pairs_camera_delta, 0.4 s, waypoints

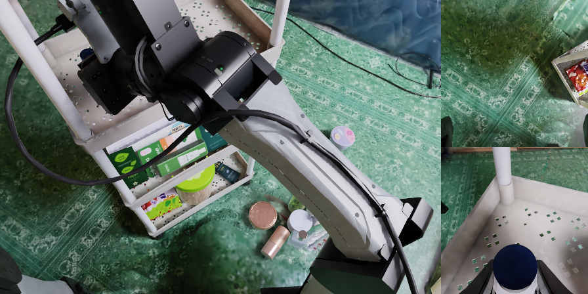R -177 -111 458, -72 -19 67, 58 -69 43, 29. L -442 -23 537, -1 4 100, 100 -6 1, 98. Camera 945, 0 -49 -87

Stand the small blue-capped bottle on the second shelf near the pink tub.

R: position x=-16 y=-13 z=-5 rotation rx=+2.1 ry=+0.1 rz=+2.0 grip=-3 | L: position x=+0 y=+0 z=+0 grip=+1
